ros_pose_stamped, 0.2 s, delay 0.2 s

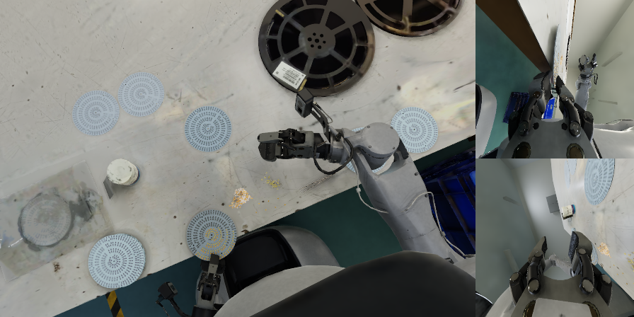R 355 -107 133, 46 88 -11, -24 0 -97, 44. L 148 104 10, 83 -53 -20, 17 -10 98, 4. Camera 233 4 859, 15 -6 -99, -39 -92 0
right_pose: {position: {x: 0.3550, y: -0.1069, z: 0.1335}, orientation: {x: -0.702, y: 0.254, z: -0.087, w: 0.660}}
right_gripper: {position: 0.0439}
left_pose: {position: {x: 0.1485, y: 0.1038, z: 0.0102}, orientation: {x: 0.677, y: 0.375, z: 0.302, w: 0.556}}
left_gripper: {position: 0.0041}

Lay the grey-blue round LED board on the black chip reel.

right_pose: {position: {x: 0.3595, y: -0.0994, z: 0.1326}, orientation: {x: -0.700, y: 0.248, z: -0.079, w: 0.665}}
right_gripper: {position: 0.0429}
left_pose: {position: {x: 0.1491, y: 0.1039, z: 0.0397}, orientation: {x: 0.680, y: 0.375, z: 0.302, w: 0.553}}
left_gripper: {position: 0.0000}
